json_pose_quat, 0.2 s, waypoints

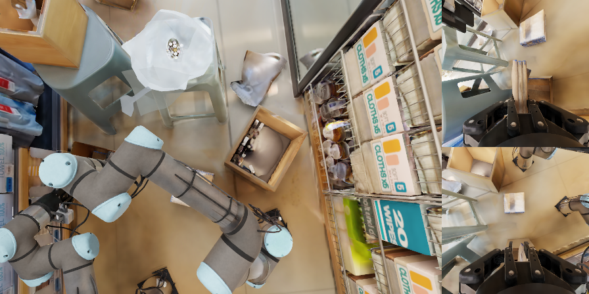R 501 93 468, 0 -1 -100, -71 70 0, 32. L 555 263 382, 41 -38 -83, -62 56 -56, 26. Camera 316 -200 1341, 12 -6 -99, -46 -89 0
{"right": {"position": [0.501, 0.093, 0.468], "rotation": [0.004, 0.385, -0.923, 0.004], "gripper": 0.032}, "left": {"position": [0.555, 0.263, 0.382], "rotation": [0.114, -0.387, 0.875, -0.269], "gripper": 0.026}}

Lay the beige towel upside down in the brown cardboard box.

{"right": {"position": [0.496, 0.073, 0.483], "rotation": [0.003, 0.386, -0.923, 0.003]}, "left": {"position": [0.576, 0.275, 0.383], "rotation": [0.081, -0.400, 0.894, -0.186], "gripper": 0.000}}
